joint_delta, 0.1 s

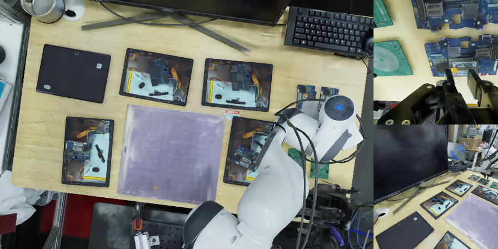R joints -19 55 -23 -82 -8 139 70, 557 -506 30, -15 -39 -91, 99 -14 -10, 25. Camera 522 1 1103, -1 0 -100, 13 -99 0

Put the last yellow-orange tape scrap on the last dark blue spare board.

R525424503421487493459499
